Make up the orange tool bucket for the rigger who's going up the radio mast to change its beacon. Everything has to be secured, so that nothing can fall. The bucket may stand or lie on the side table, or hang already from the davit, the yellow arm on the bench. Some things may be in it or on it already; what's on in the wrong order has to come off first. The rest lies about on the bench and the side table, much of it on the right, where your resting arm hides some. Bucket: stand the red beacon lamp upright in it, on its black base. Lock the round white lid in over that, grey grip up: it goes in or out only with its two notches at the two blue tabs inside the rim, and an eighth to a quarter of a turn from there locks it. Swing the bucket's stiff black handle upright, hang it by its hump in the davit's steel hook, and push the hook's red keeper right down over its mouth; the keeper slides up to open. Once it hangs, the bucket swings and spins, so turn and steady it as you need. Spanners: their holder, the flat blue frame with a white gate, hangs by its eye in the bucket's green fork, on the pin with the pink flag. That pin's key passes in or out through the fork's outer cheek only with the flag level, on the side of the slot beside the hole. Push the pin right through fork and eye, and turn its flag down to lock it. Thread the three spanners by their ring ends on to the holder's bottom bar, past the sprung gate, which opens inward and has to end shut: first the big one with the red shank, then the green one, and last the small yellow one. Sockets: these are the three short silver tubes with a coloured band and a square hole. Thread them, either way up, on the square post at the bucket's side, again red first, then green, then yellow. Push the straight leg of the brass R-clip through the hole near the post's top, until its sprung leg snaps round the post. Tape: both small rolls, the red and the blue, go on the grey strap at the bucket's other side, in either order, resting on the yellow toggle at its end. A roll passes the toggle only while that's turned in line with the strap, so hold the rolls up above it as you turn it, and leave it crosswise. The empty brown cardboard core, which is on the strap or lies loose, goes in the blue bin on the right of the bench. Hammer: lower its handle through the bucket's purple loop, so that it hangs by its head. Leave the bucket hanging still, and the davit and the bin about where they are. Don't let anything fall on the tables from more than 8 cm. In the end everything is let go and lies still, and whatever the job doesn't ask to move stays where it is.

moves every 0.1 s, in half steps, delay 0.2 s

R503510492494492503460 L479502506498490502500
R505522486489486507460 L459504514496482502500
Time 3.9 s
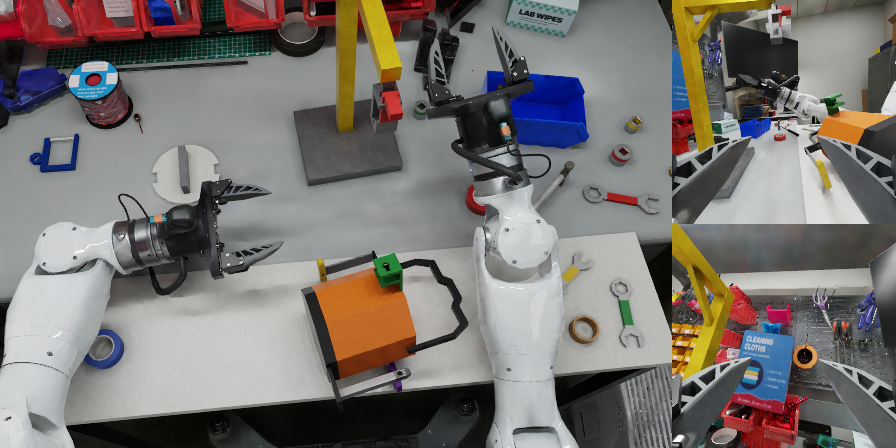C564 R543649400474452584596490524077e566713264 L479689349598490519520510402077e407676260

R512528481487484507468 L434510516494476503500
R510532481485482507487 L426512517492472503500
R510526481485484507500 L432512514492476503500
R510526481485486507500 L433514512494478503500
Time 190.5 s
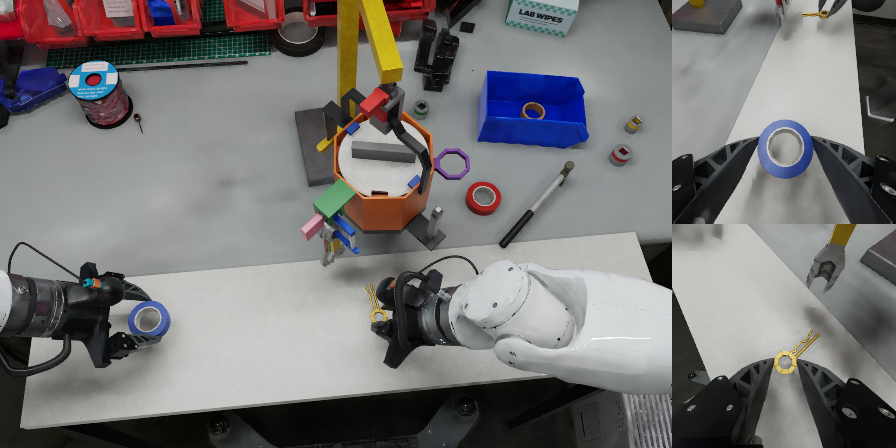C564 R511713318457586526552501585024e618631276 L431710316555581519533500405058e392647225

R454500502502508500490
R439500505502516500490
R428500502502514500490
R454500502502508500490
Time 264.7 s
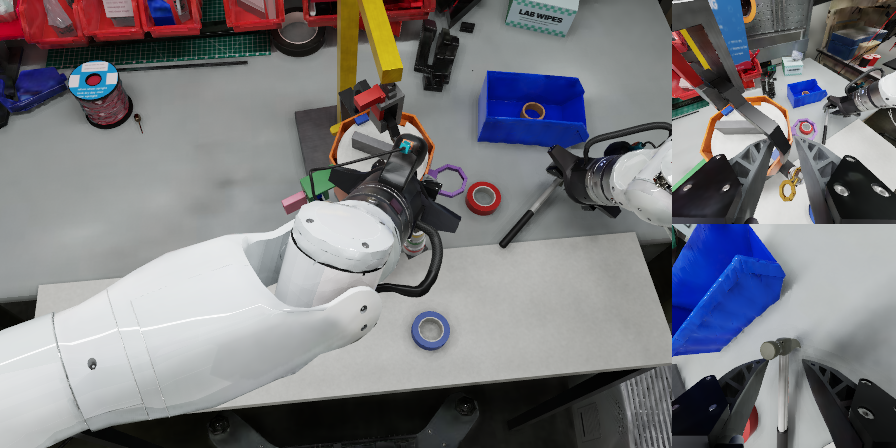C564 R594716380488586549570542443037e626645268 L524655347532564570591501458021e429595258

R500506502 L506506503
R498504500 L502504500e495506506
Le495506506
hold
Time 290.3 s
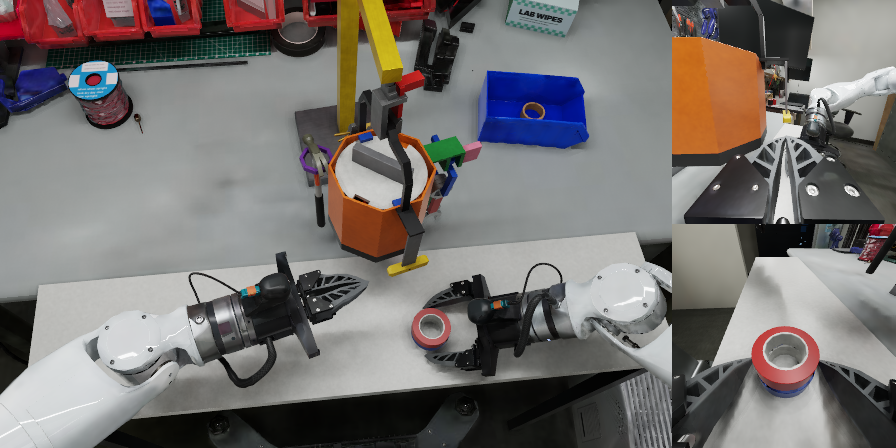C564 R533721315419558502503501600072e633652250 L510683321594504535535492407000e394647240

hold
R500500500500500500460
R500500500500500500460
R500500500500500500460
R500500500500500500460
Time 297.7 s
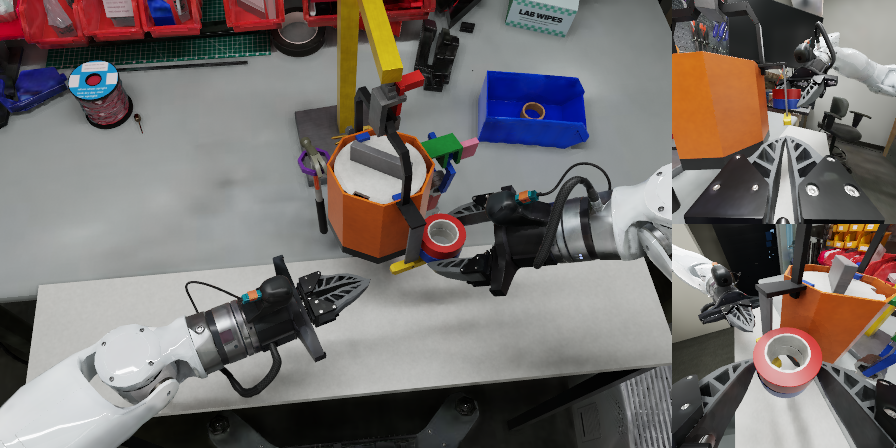C564 R530673330420559515526511596058e632646255 L510679320591505541542490410000e393648234

L494506499
hold
hold
hold
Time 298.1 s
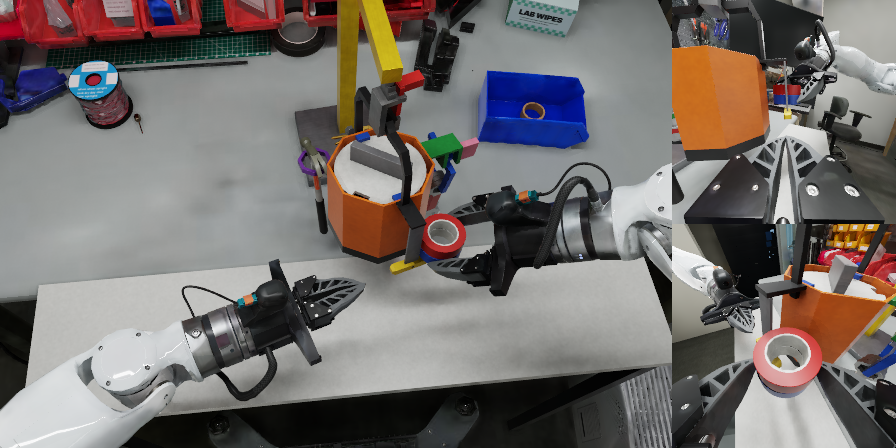C564 R530673330420559515526511596058e632646255 L509681320591505541542490410000e393648234

R500504500 L522496504492498499500
R500506500 L542492506484494499500
R500504500 L536490499490498499500
R502506500 L530494501
R502506500 L529498511
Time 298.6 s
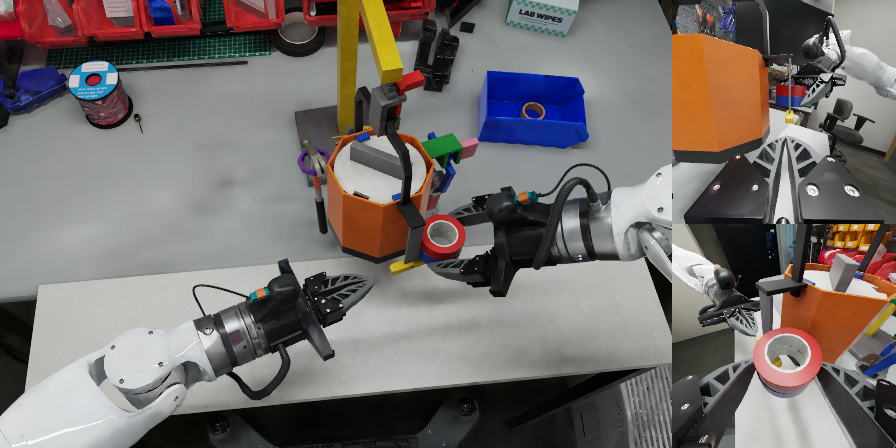C564 R530673330420559514526512596058e632646255 L514680320590508543544483412000e393647236

R500506500 L522498504
R500506500 L516498503
R500506500 L515496507
R500506500 L512490505
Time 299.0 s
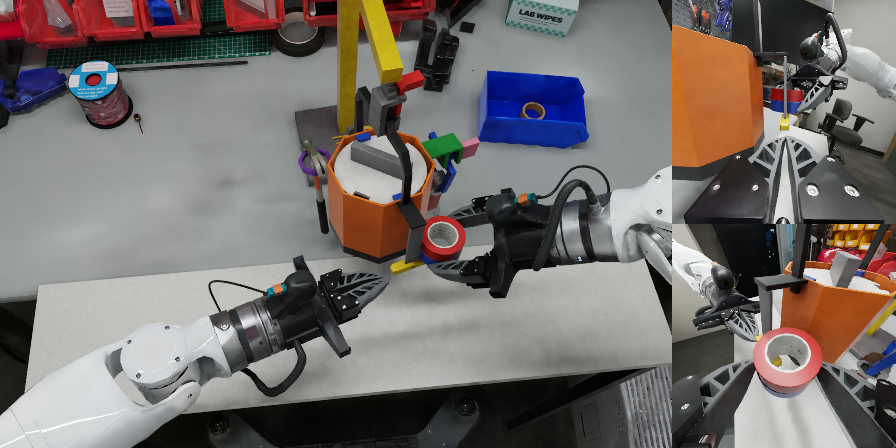C564 R530674330420559514526511596058e632646254 L518679322590508543544483412000e394646241

R500508500 L506488503
R500508500 L502486502
R500508500 L502484502
R500506500 L502484502
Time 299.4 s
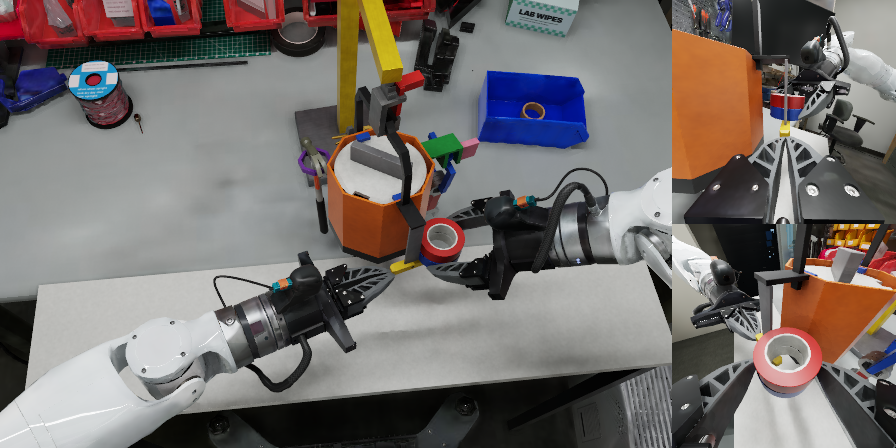C564 R530675330420558515526511596058e632646254 L519678323590508543544483412000e394646242

R500508498 L502480502
R500512498 L504474504
R500510496 L504476504
R498510496 L502478504
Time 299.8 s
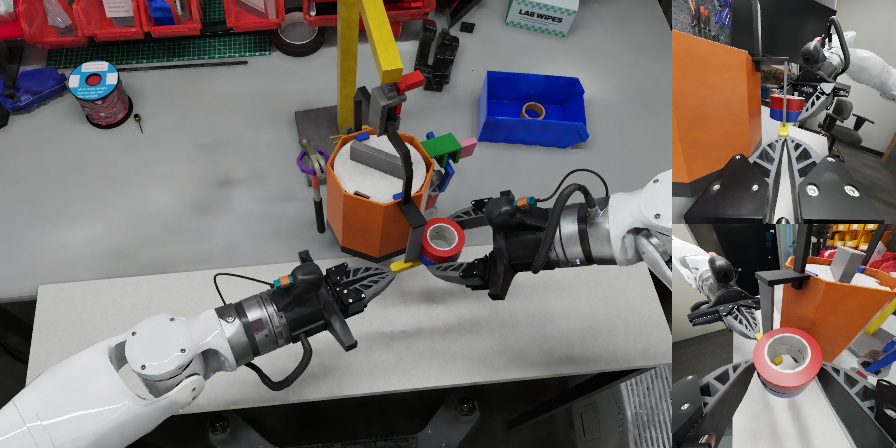C564 R531675330420558516526511596058e632647254 L519677323590510543544482412000e394645242

R499510494 L502482502
R497508494 L502482502
R497508494 L502482502
R497508494 L502482502
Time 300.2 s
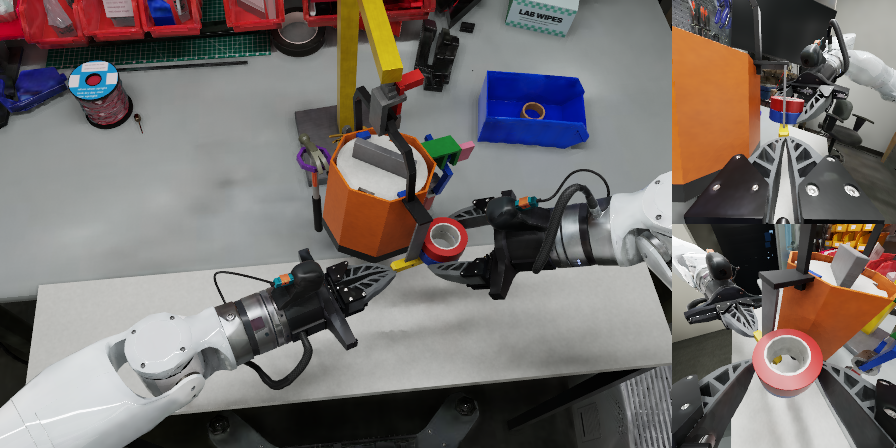C564 R531675330420558516527510596058e632647253 L519677323590510543544482412000e394645242

R497508494 L502482502
R497508494 L502484502
R497508494 L502488502
R497508492 L500490502
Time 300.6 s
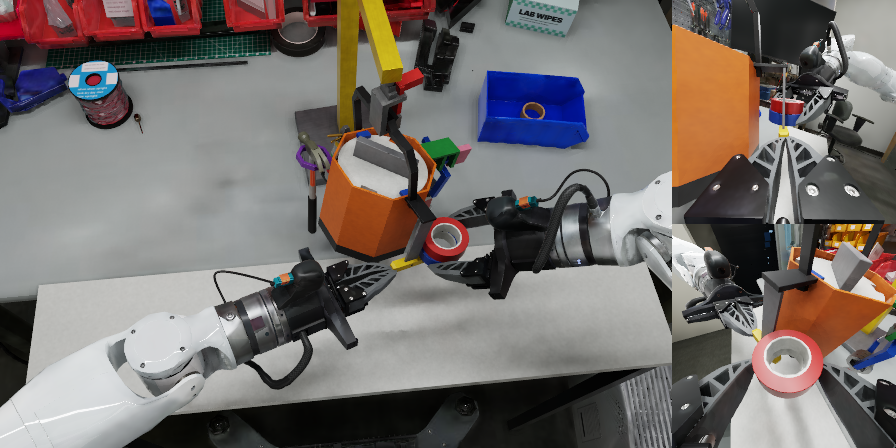C564 R531675331420558516527510596058e632647253 L520676323590509543544483412000e394645242

R497508492 L500490502
R497508492 L502490502
R497508492 L502490502
R497508492 L500490502
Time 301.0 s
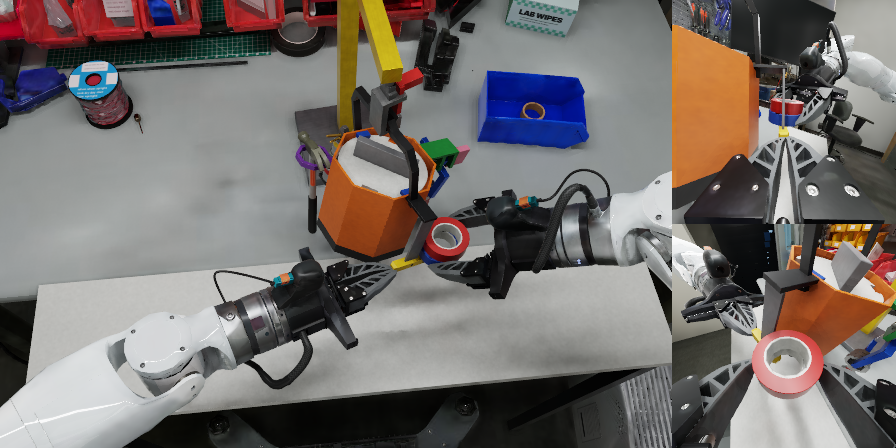C564 R531675331420558516527510596058e632647253 L520676323590509543544483412000e394645242

R497508494 L500490502
R497508494 L500490502
R497508492 L500490502
R497508494 L500490502
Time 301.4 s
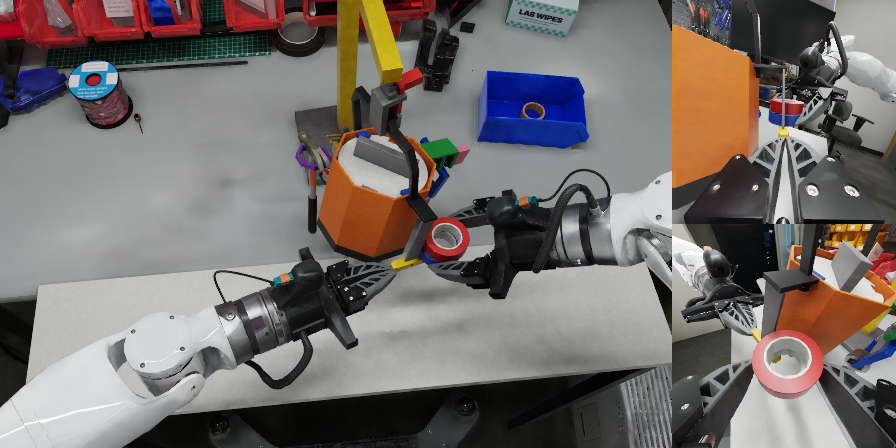C564 R531675331420558516527510596058e632647253 L520676323590509543544483412000e394645242

R497508494 L502492502
R497508492 L502492502
R497508492 L500492502
R497508492 L500492502
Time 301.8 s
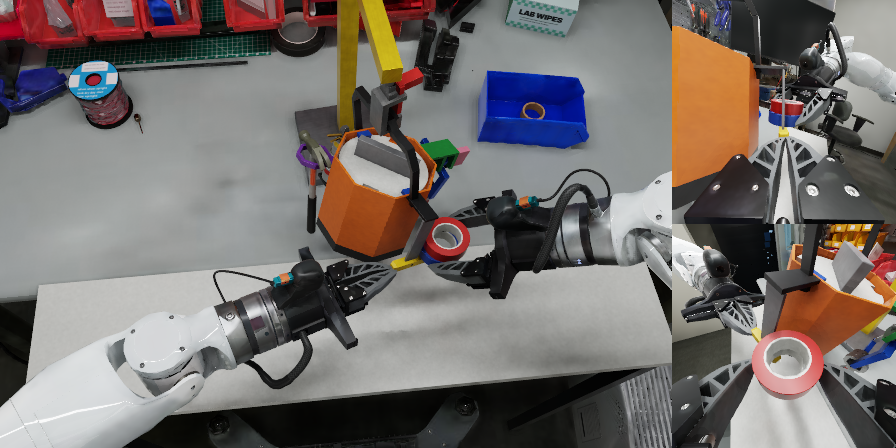C564 R531675331420558516527510596058e632647253 L520676323590509543544483412000e394645242

R497508492 L502494502
R497508492 L502494502
R495508491 L500494502
R495508491 L500494502
R497508492 L500494502
R497508492 L502494502
R495508491 L502494502
R499506494 L498496500
R500504496 L496500498
R502500500 L486500495
R505498507 L479500492500500502500
R515498513 L473496492498500504500
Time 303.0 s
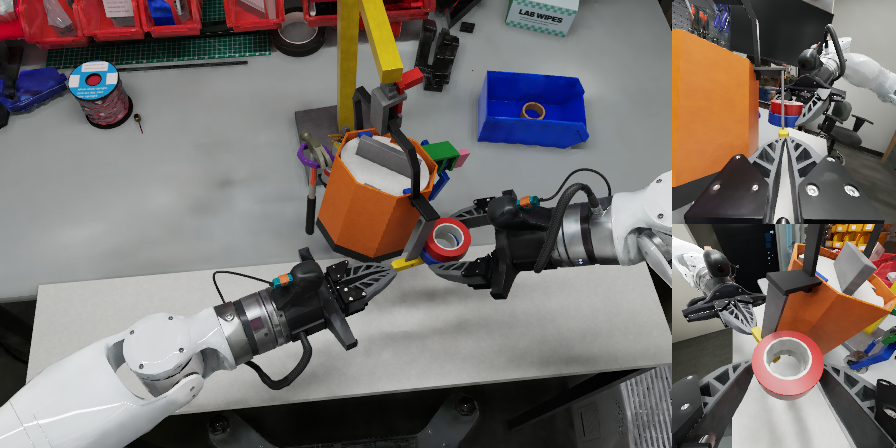C564 R531675330420558514526511596058e632647254 L518675322590508543543484411000e394646239

R519494516502502500490 L471494491495498506500
R521494516 L484490501493498513500
R521496514 L497488506490500519500
R519496514 L505488507492500519500
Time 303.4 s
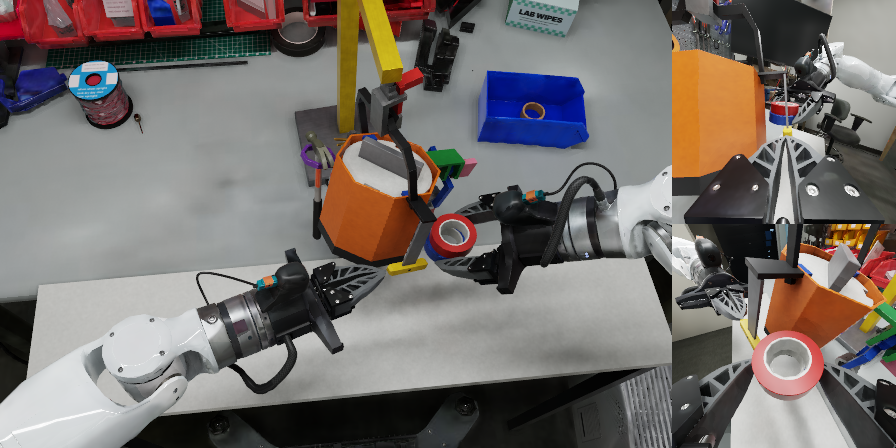C564 R534675332420559515526511596058e632646254 L515672321590513543544483412000e393646235

R511498509 L506500503495500512500
R504498504 L504504500495502510500
L504510502493502513500
L503502506493500513500
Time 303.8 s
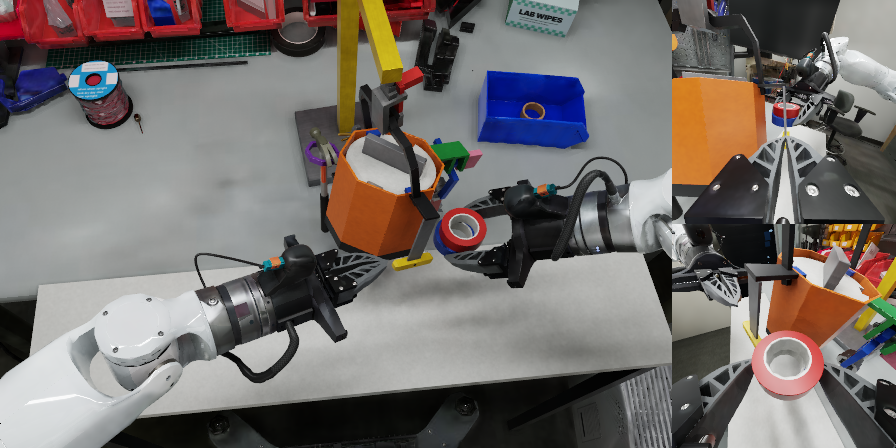C564 R536674334420558515526511596058e632646254 L516668322588522542545484412000e393643236

L504504504493500513500
L504502504495500514500
L502508502495500510500
L500512500495500506500
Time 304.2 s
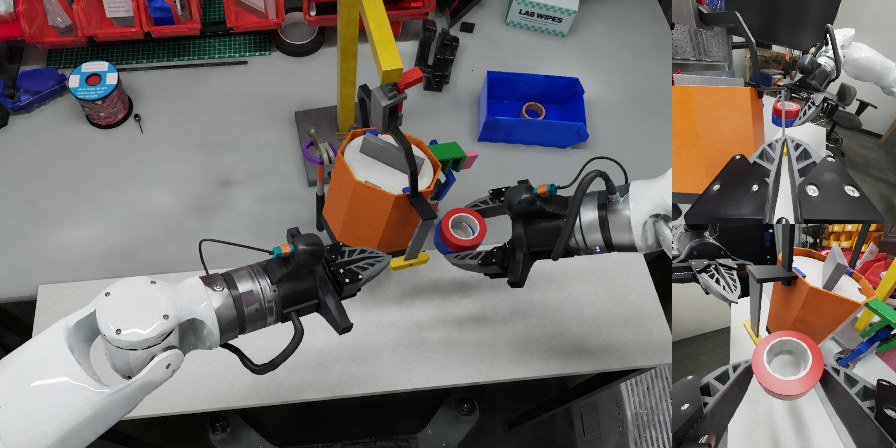C564 R536674334420558515526511596058e632646254 L517666323586530541547485413000e394641238

L496518500
L496518502
L496518500
L498518500
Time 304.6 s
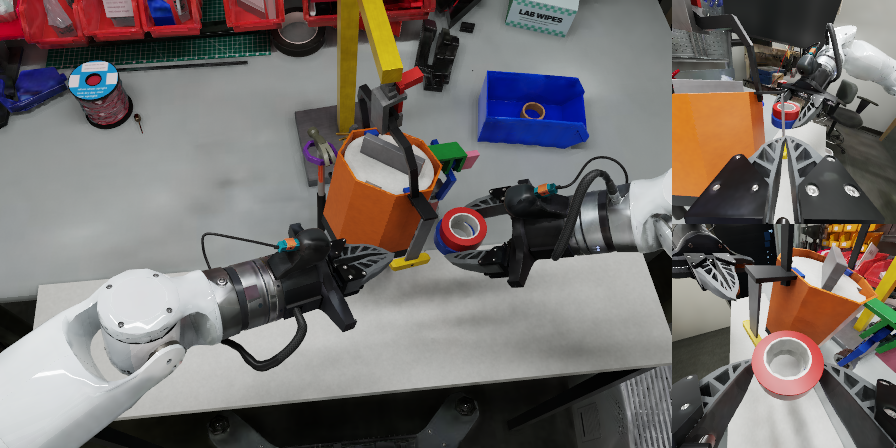C564 R536674334420558515526511596058e632646254 L517665323586530541547485413000e394640239

L498518500
L498520500
L496518500
L496518500
L496518500
L496518500
L496518500
L498514500
L498510500
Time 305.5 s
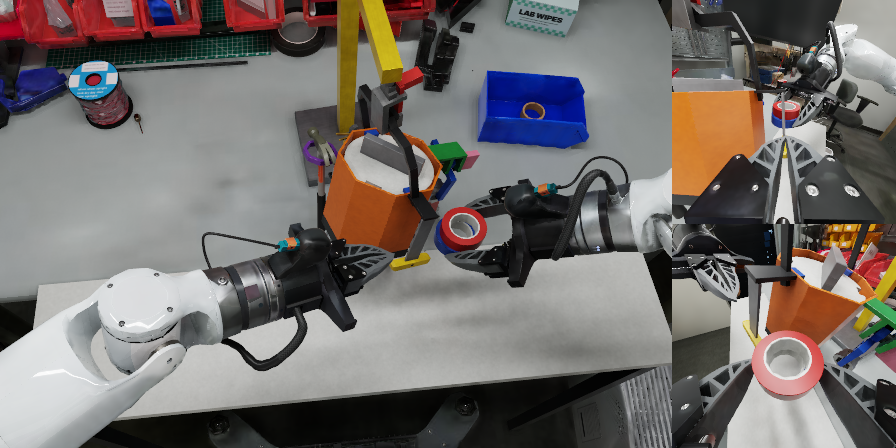C564 R536674334420558515526511596058e632646254 L517666323586531541547485413000e394640239

L500508500
L500506500
L500506500
L500506498
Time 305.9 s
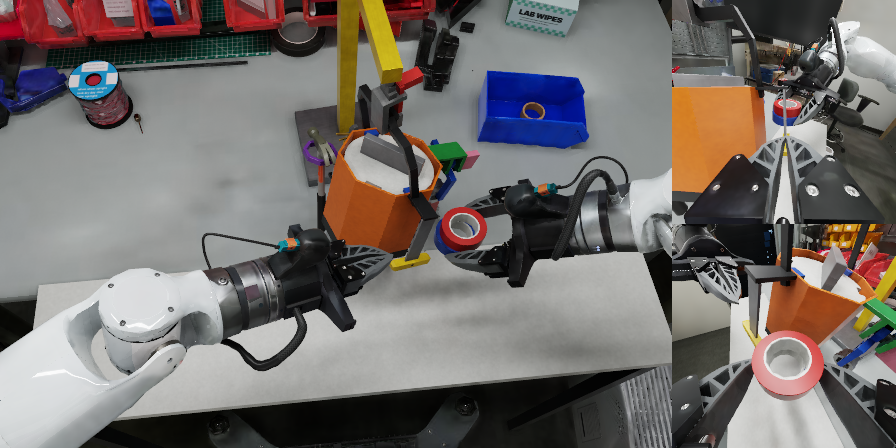C564 R536674334420558515526511596058e632646254 L517666323586532541547485413000e394640239

L500506498
L500504500
L498504500
L500504498
L500504498
L500504498
L500504498
L500504498500500500518
L500504500500500500518
L498504502500500500512
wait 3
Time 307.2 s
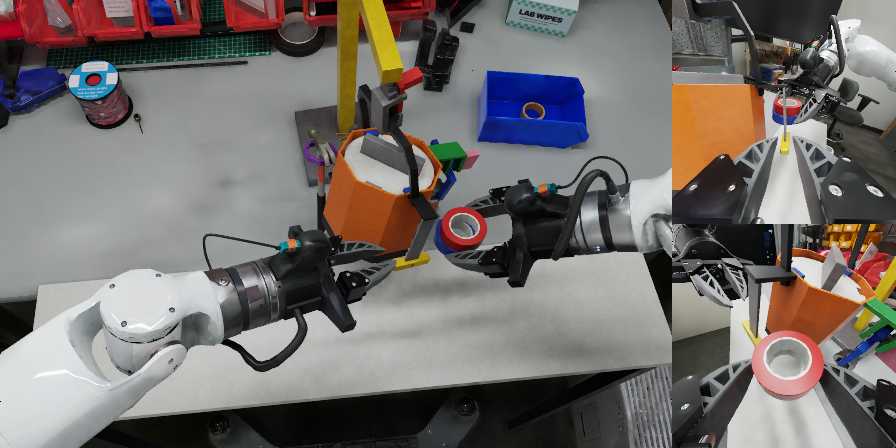C564 R536674334420558515526511596058e632646254 L517667323586532541547485413017e394640240

hold
L506504503498504498500
L514506505497506494500
L522512506495510493500
L528516504493512493500
L529516509496508496500
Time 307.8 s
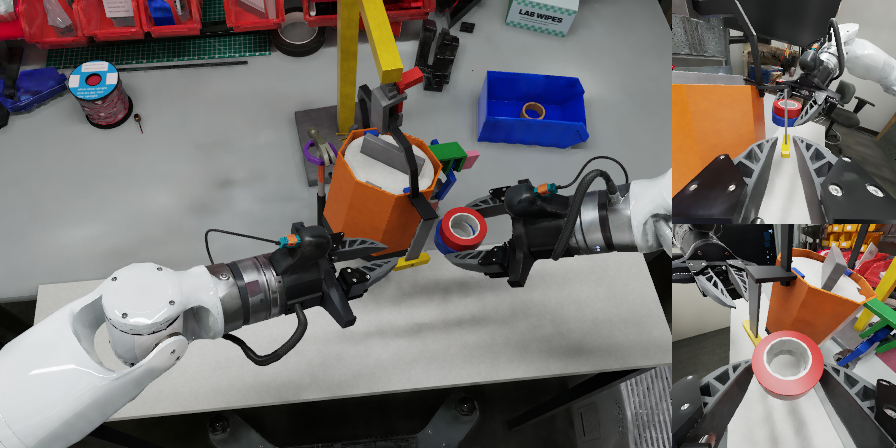C564 R536674334420558515526511596058e632646254 L519667324588529537543482411017e395639243

L530516507
L518510502
L516506501
L516506505
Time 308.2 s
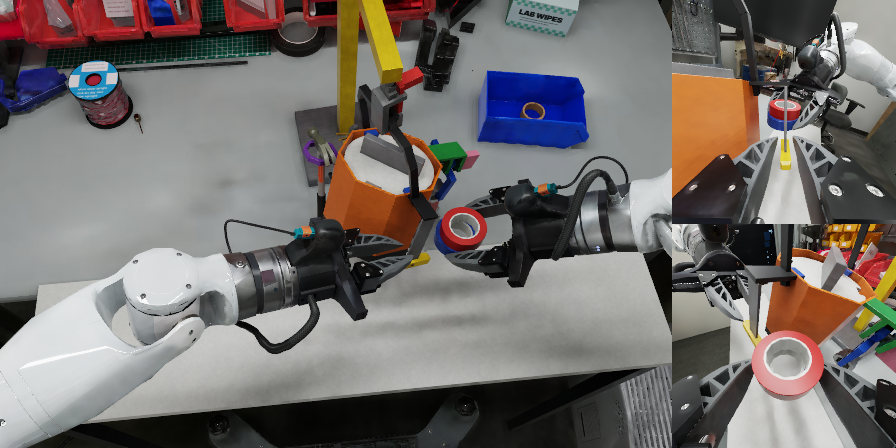C564 R536674334420558515526511596058e632646254 L523670326590528533539480410017e397638249

L518506504
L512504501
L510504503
L512504505
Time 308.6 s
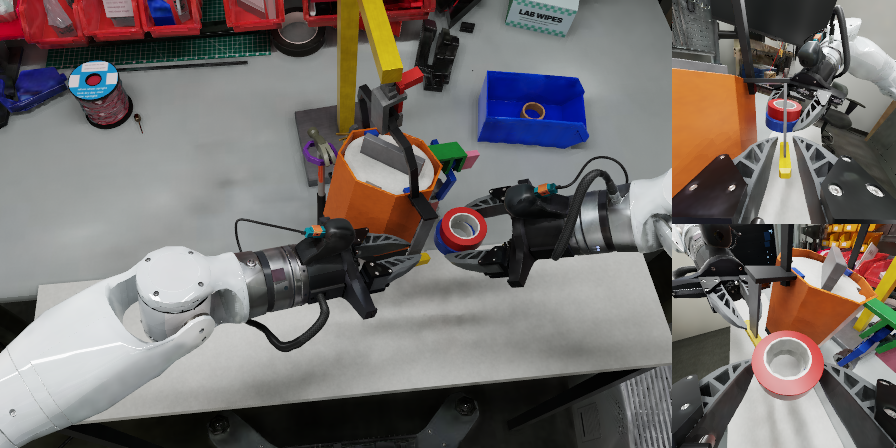C564 R536674334420558515526511596058e632646254 L526671327590528533539480410017e398637252

L516504505
L516504503
L510502501
hold
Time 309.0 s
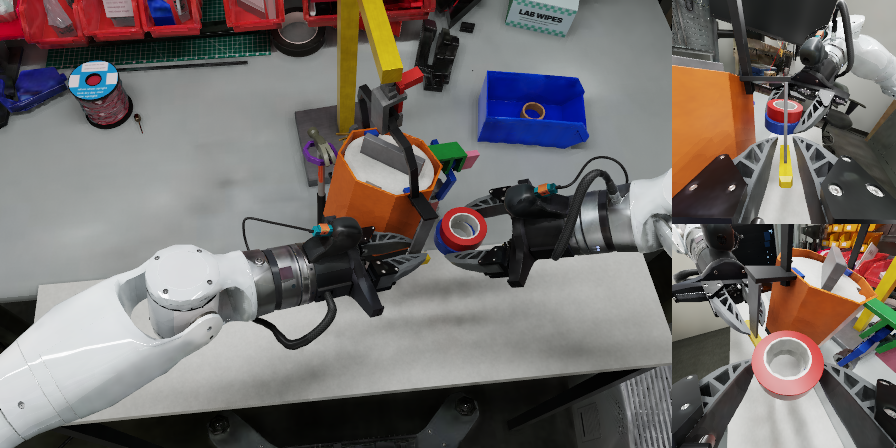C564 R536674334420558515526511596058e632646254 L528671328590528533539480410017e399637254

hold
hold
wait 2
L500500500500500500482
L500500500500500500482
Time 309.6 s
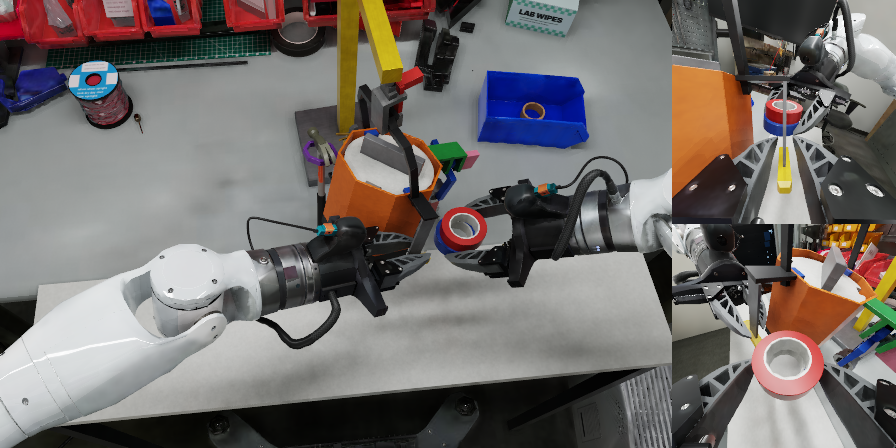C564 R536674334420558515526511596058e632646254 L529672328590528533539480410011e399637255

L500500500500500500495
hold
hold
hold
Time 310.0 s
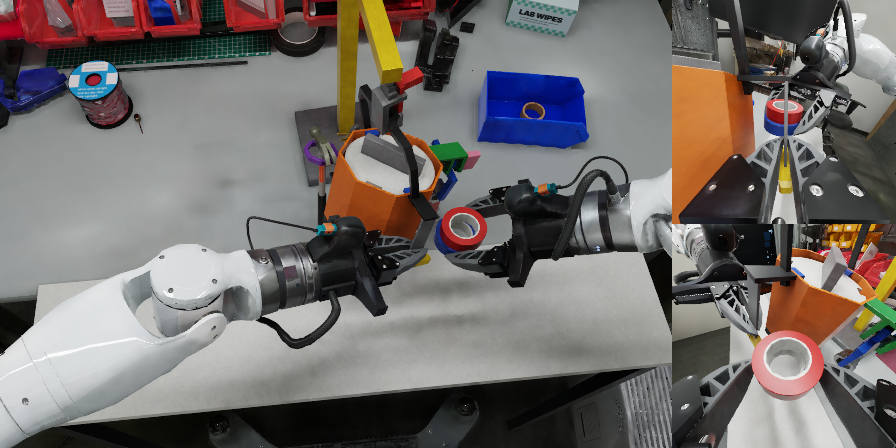C564 R536674334420558515526511596058e632646254 L529672328590528533539480410003e399637255

L500502500502500498498
L498504502504498496498
L498506502507498495498
L498506504507498493498
L496508504509498493498
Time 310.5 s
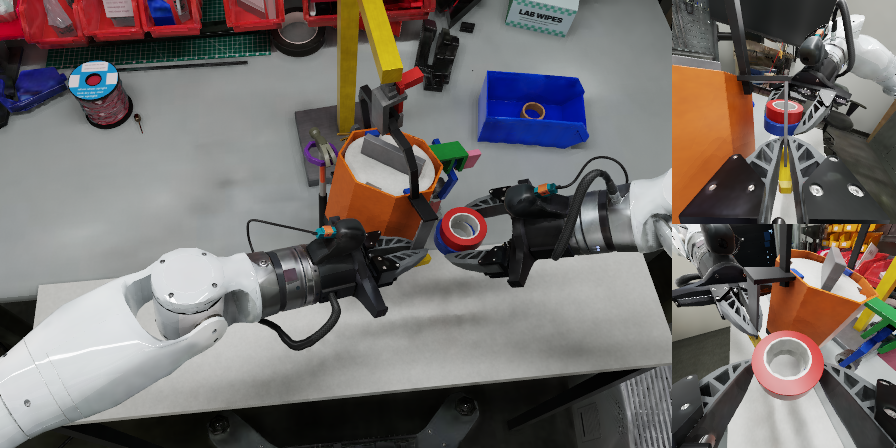C564 R536674334420558515526511596058e632646254 L529672328591524535539482410003e399638254

L496508504509498493498
L496508504509498493498
L495508506509496493498
L495508506509496493498
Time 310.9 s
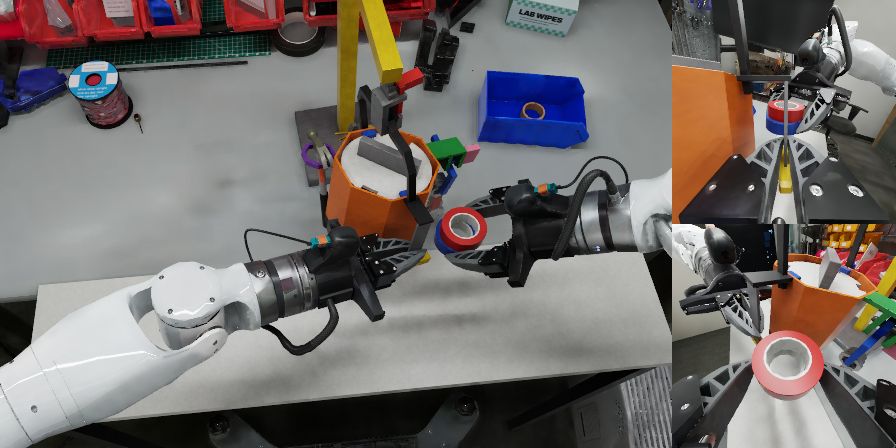C564 R536674334420558515526511596058e632646254 L528673329591518536539485409003e399640254

L495508506507498493498
L495508506507498493498
L495508506509498493498
L495508506509498493498
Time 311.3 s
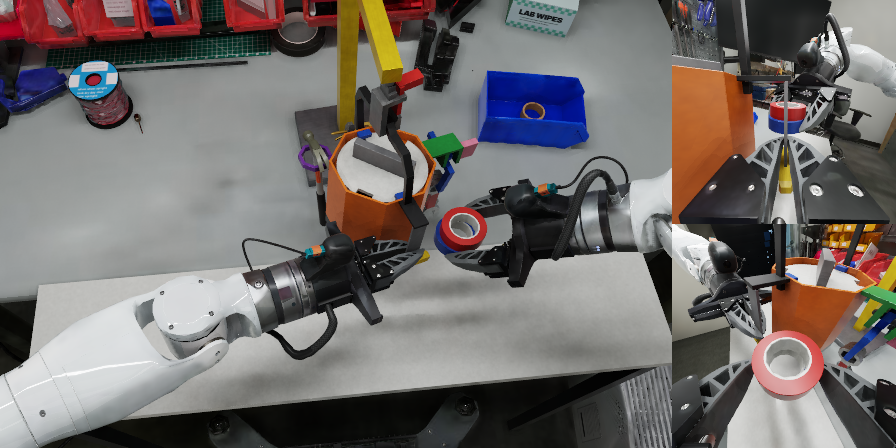C564 R536674334420558515526511596058e632646254 L528674329592510539540488409003e399643254

L497508506509498493498
L498506504
L498504502
hold
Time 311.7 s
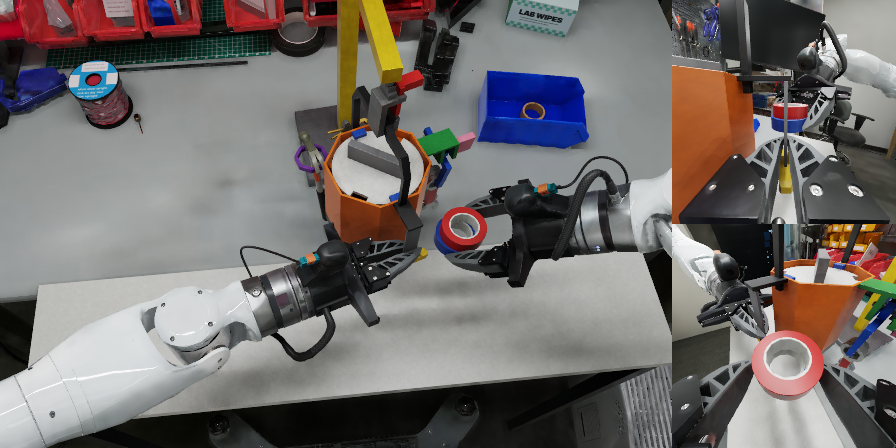C564 R536674334420558515526511596058e632646254 L528675330592503540540492409003e399645255

hold
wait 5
L500502502500500500514
L500502500500500500512
L502500498500500500508
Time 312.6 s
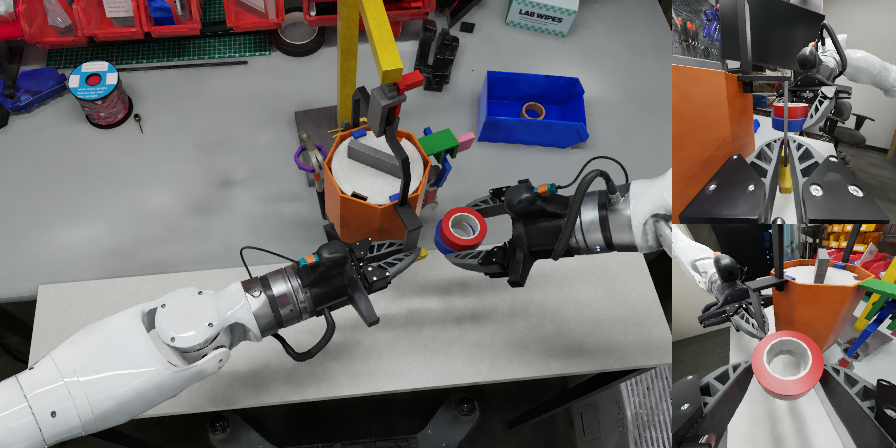C564 R536674334420558515526511596058e632646254 L527675331591503540540492409006e399645255

L502498498
hold
hold
L492498495
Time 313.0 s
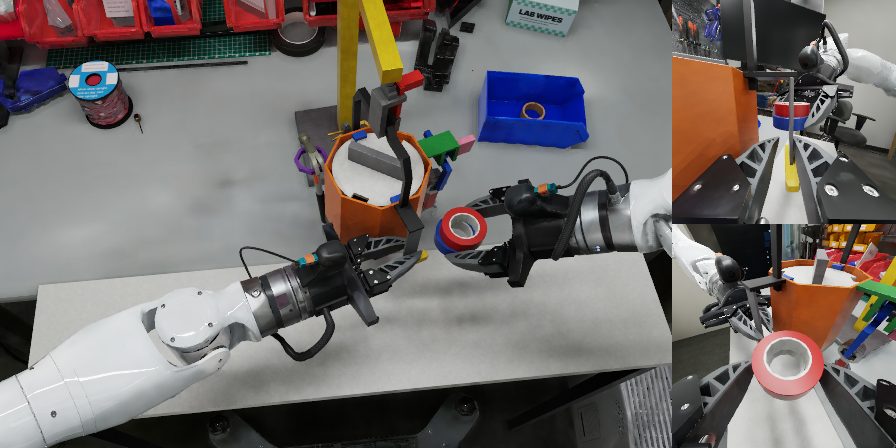C564 R536674334420558515526511596058e632646254 L527675331591503541541492409014e399645255

L485498491500498500500
L473498486500494502500
L467496485500494502500
R492494501 L465492489500494500500
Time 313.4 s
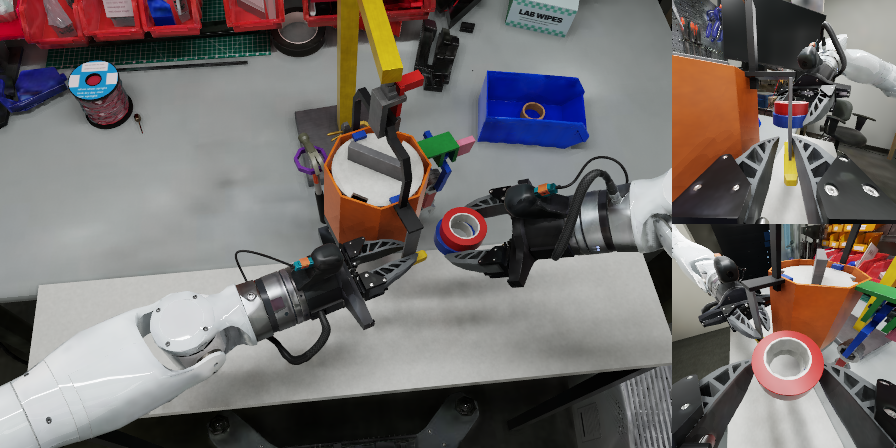C564 R536674334420558515526511596058e632646254 L524676329591504542542492410014e397645251

R488488501 L469494489500494500500
R486486501 L475494490502494500500
R486488501 L488496495
R486490499 L496496500
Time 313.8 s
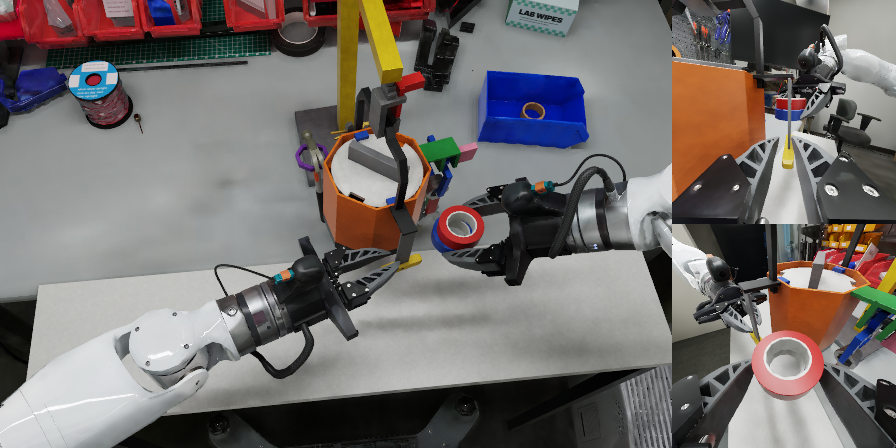C564 R535673334420558516527511596058e632646255 L518675326589504546546492411014e395646244

R486488499
R490492499
R488494497
R486496497
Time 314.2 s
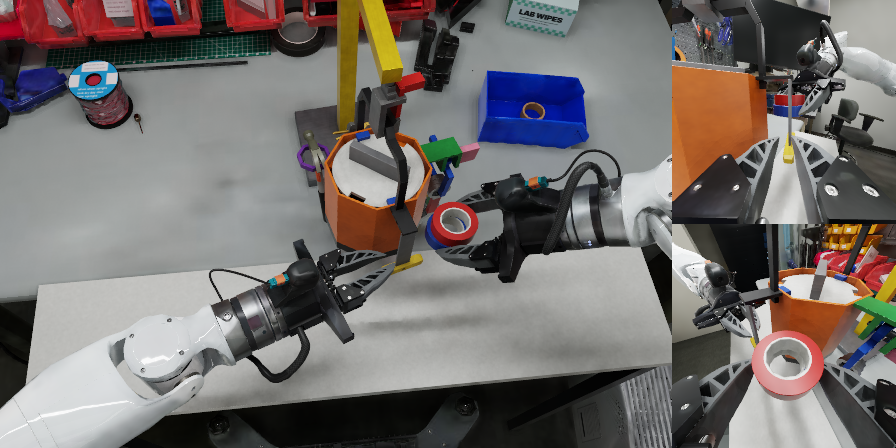C564 R533671334420558516527511596058e631646257 L518675326589504546546492412014e394646242

R484496497
R490496497
R496498498
hold
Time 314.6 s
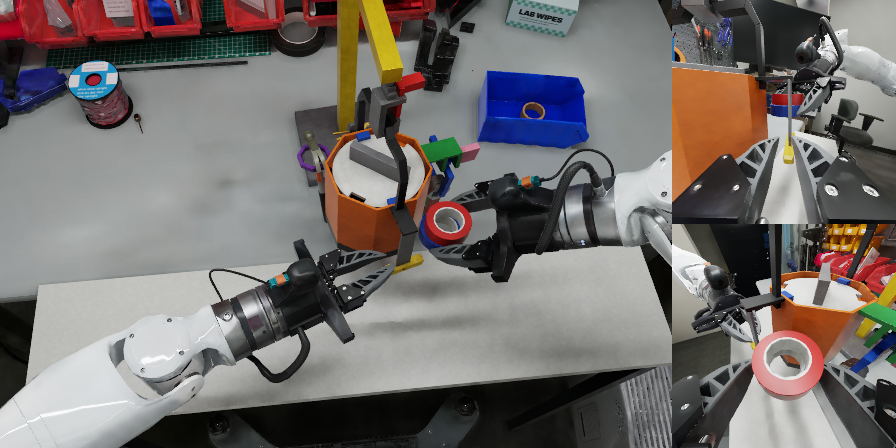C564 R531671334420558516527511596058e631646257 L518675326589504546546492412014e394646242

hold
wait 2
R493496491 L493498491496510500486
R489494485 L485496483490520499486
R490494481 L486494495494512497500
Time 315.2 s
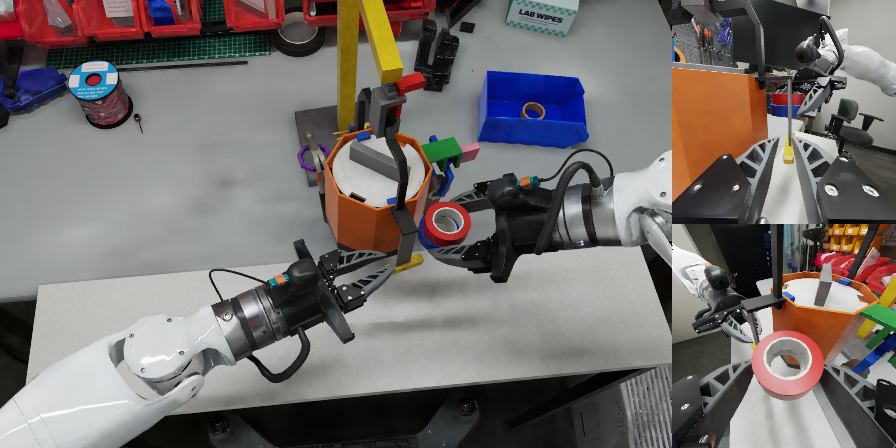C564 R530670333420558515527511596058e631646257 L518675324590505542543491410003e394646242

R491496483 L494496503
R495496490 L504506500
R498498496 L508512501
L506514499
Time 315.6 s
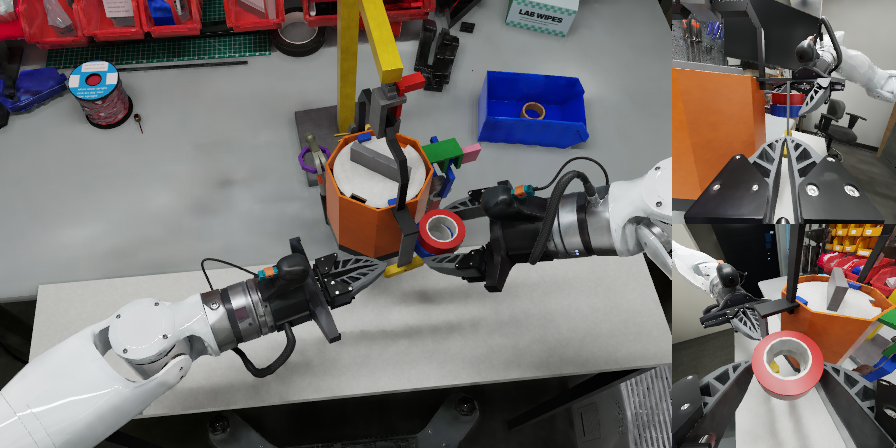C564 R528670330420558515526511596058e631645256 L516674324592505538538488408000e394646242

L504514496
L502516496
L502514498
L500514498
